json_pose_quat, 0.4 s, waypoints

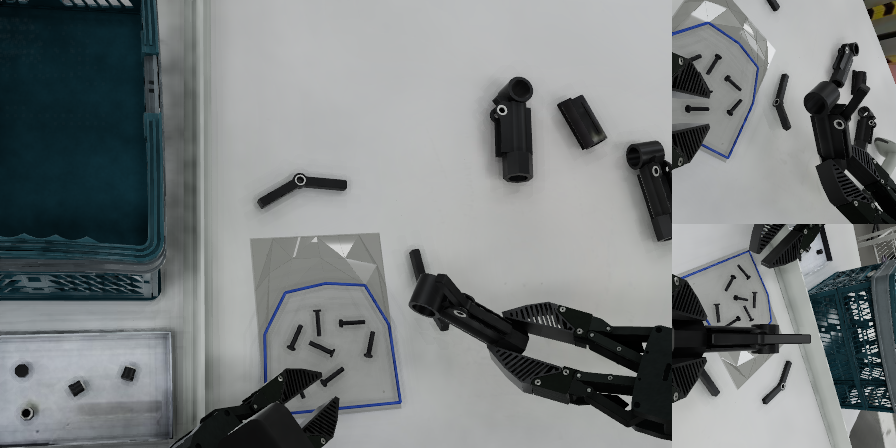R 397 -161 100, 38 74 -55, 88 -47 -3, 30. L 355 16 61, 44 -70 -57, -85 -53 0, 21. Camera 295 193 846, 26 -25 -93, -6 -97 24
{"right": {"position": [0.397, -0.161, 0.100], "rotation": [0.255, -0.759, -0.446, -0.400], "gripper": 0.030}, "left": {"position": [0.355, 0.016, 0.061], "rotation": [0.225, 0.776, -0.426, 0.407], "gripper": 0.021}}

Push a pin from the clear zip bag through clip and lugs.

{"right": {"position": [0.396, -0.161, 0.099], "rotation": [0.256, -0.759, -0.444, -0.401], "gripper": 0.000}, "left": {"position": [0.359, 0.014, 0.059], "rotation": [0.225, 0.775, -0.426, 0.409], "gripper": 0.022}}
